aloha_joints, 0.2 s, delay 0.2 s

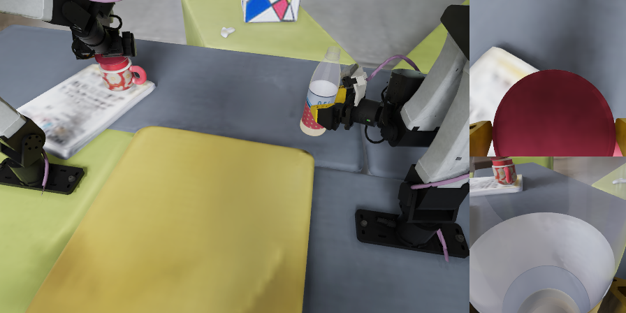R joints 9 99 14 66 -54 -14, 280 -218 90, 42 89 -18, 91 -42 -1, 66. L joints -20 78 48 -23 -26 -29, 345 349 130, 66 22 -72, 30 -95 -1, 89. Camera -353 -117 558, 66 12 -74, 18 -98 0
[-0.355, 1.364, 0.841, -0.403, -0.445, -0.506, 0.95, 0.162, 1.723, 0.250, 1.161, -0.947, -0.244, 0.70]

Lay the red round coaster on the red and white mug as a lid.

[-0.354, 1.371, 0.825, -0.396, -0.429, -0.496, 0.90, 0.162, 1.723, 0.250, 1.162, -0.947, -0.244, 0.64]
